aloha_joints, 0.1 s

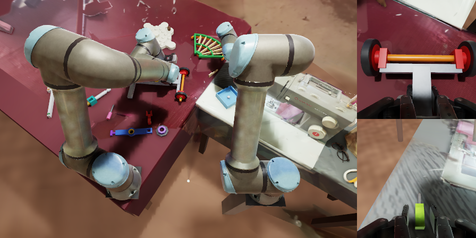R joints 91 -53 93 -120 -125 -71, 612 -311 20, -15 -58 -80, -97 24 1, 35. L joints 66 -68 114 -143 -109 -110, 525 117 40, -4 -34 -94, -100 8 2, 29. Camera -198 44 975, 47 3 -88, 3 -100 -1
[1.154, -1.181, 1.995, -2.499, -1.904, -1.920, 0.33, 1.590, -0.918, 1.623, -2.100, -2.188, -1.243, 0.40]

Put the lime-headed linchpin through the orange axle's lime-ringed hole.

[1.154, -1.181, 1.995, -2.499, -1.904, -1.920, 0.00, 1.590, -0.917, 1.623, -2.100, -2.188, -1.243, 0.00]
